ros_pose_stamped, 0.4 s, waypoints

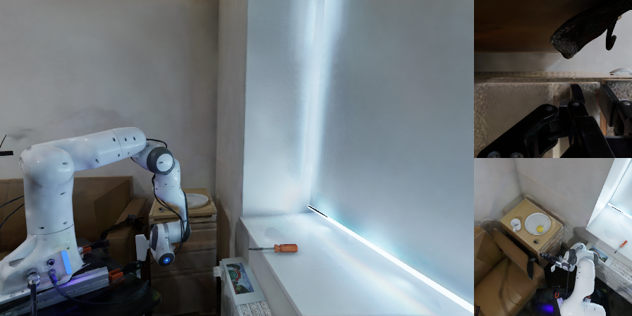R 513 282 -32, 38 93 -1, 2 1 100, 22. Camera -204 -844 553, 79 59 -13, 60 -80 2
pose: {position: {x: 0.5131, y: 0.2819, z: -0.0319}, orientation: {x: 0.141, y: 0.698, z: 0.690, w: 0.131}}
gripper: {position: 0.0224}

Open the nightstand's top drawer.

pose: {position: {x: 0.4893, y: 0.2568, z: -0.0310}, orientation: {x: 0.137, y: 0.694, z: 0.695, w: 0.129}}
gripper: {position: 0.0000}
